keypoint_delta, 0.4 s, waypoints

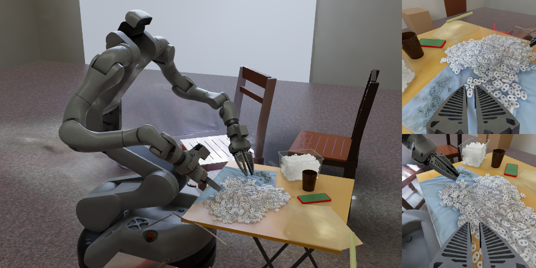R 62 788 1528, 59 71 40, 56 0 -83, 20. L 217 816 1728, 26 67 -70, -94 0 -34, 19. Base. Camera 854, 0 34 94, 100 0 0

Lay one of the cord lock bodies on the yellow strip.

R500500500497500504503500496 L499511499495502500503502503 B500500500
